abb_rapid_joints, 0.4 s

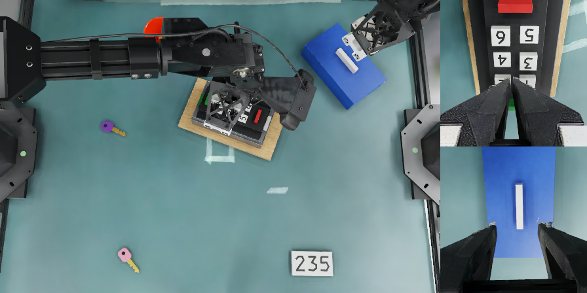R joints -41 -22 41 -1 57 14, 182 -257 141, 16 18 -97, 58 -81 -5, 34. L joints 8 30 -18 3 80 29, 81 -20 103, 5 5 -100, -93 36 -3, 0. Camera -149 -7 769, 21 1 -98, 0 -100 -1
T_ROB_R: MoveAbsJ [-40.6,-22.4,41.5,-0.8,56.8,13.8], vmax, fine, tool0;
T_ROB_R: g_MoveTo 33.6;
T_ROB_L: MoveAbsJ [8.3,29.6,-18.2,3.2,80.0,28.6], vmax, fine, tool0;
T_ROB_L: g_MoveTo 0.0;

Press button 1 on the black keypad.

T_ROB_R: g_MoveTo 34.6;
T_ROB_L: MoveAbsJ [8.4,31.1,-18.7,1.3,85.6,28.9], vmax, fine, tool0;
